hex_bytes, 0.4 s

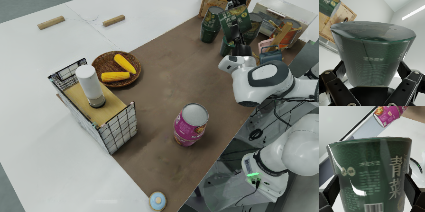R 357 402 740, -32 13 -94, 65 75 -12, 88. L 358 401 671, 4 -23 97, -65 -75 -15, 88. Camera 755, 6 83 55, 100 -7 0

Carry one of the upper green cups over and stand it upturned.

7AB8ED8C69315682C60007BF7276ED9CF53FCFF004
